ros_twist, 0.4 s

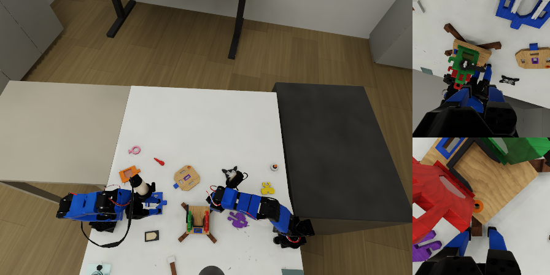R 71 -53 20, -1 1 -100, 68 73 0, 25. L 28 129 141, 9 -74 -67, 93 31 -21, 25. Camera -90 -19 824, 47 2 -88, 8 -100 2

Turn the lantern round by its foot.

right_twist: {linear: {x: 0.007, y: 0.010, z: -0.007}, angular: {x: -0.01, y: 0.00, z: 0.02}}
right_gripper: {position: 0.000}
left_twist: {linear: {x: 0.000, y: 0.000, z: 0.000}, angular: {x: 0.00, y: 0.00, z: 0.00}}
left_gripper: {position: 0.026}
